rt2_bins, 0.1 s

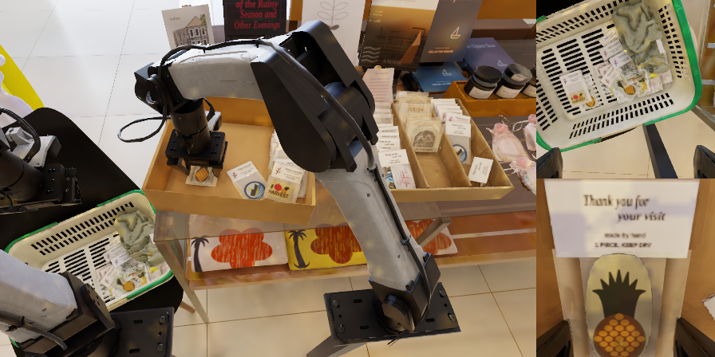R 308 81 22, 0 -3 -100, -18 -98 2, 60. L 249 355 30, 22 1 -98, 9 -100 1, 76. Camera -94 8 572, 56 -9 -82, -10 -99 4

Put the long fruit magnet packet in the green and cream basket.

0 128 124 144 129 127 128 111 130 119 139 129 127 124 56
